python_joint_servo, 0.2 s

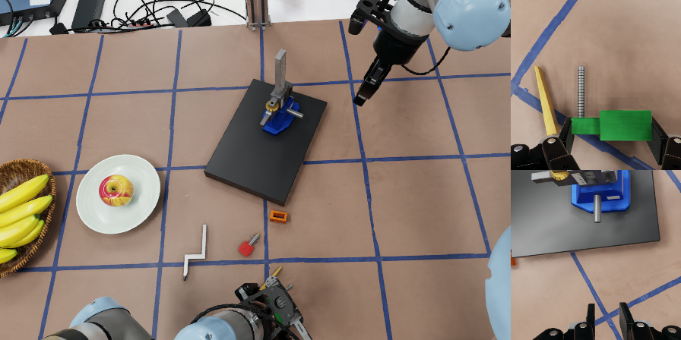R joints 86 -67 82 -96 -75 -65, 616 -216 182, -14 28 -95, 84 -47 -26, 26. L joints -131 -100 -148 -2 83 16, 207 -23 23, 20 -33 -92, -85 -53 1, 67. Camera 171 -20 808, 41 4 -91, -2 -100 -5
right.servo_j([1.493, -1.166, 1.440, -1.678, -1.312, -1.131])
right.gripper.move(0.026)
left.servo_j([-2.278, -1.743, -2.576, -0.032, 1.451, 0.273])
left.gripper.move(0.067)

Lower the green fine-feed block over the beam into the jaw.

right.gripper.move(0.025)
left.servo_j([-2.278, -1.649, -2.560, -0.140, 1.451, 0.273])
left.gripper.move(0.026)
